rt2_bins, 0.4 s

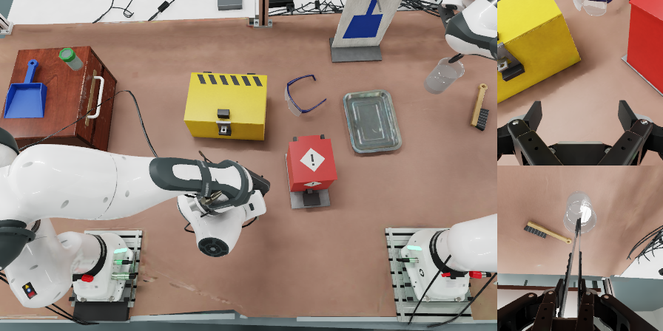R 602 -671 307, 13 -61 -78, 99 14 6, 28. L 251 43 133, 72 -21 -66, -46 -85 -24, 88. Camera -39 5 1038, 32 4 -95, -1 -100 -5

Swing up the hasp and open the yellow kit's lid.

0 133 124 126 127 128 128 255 147 154 135 108 134 161 1
